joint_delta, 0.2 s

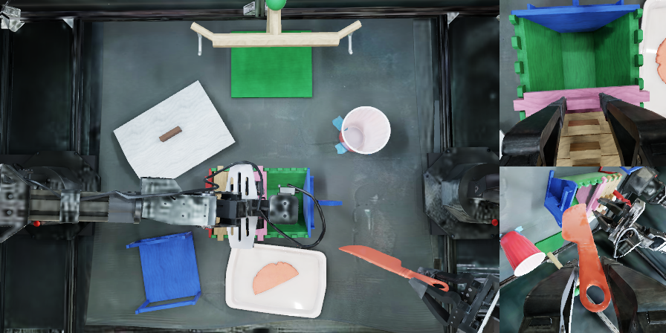R joints 79 -23 38 -53 95 -17, -139 -264 248, 37 73 -57, -36 68 64, 21. L joints -2 10 12 1 42 -4, -18 -3 112, 0 -41 -91, -100 1 0, 33. Camera 5 0 900, 7 2 -100, -1 -100 -2

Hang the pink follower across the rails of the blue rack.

R500500500500500500479 L500483441499570502467
